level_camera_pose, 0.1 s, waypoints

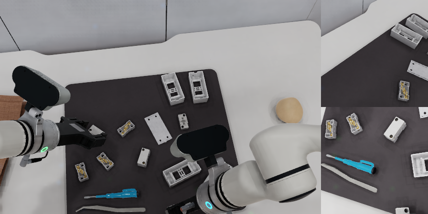R 33 731 140, -36 93 1, 86 33 40, 20. L -146 699 301, 38 83 41, 80 -8 -59, 48. Camera 789, 0 89 46, 100 0 0
R508683285464593501586533540020 L464675325538583541580492441048

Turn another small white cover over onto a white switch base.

R506678283456589491584545531000 L461668315548573548581483444049
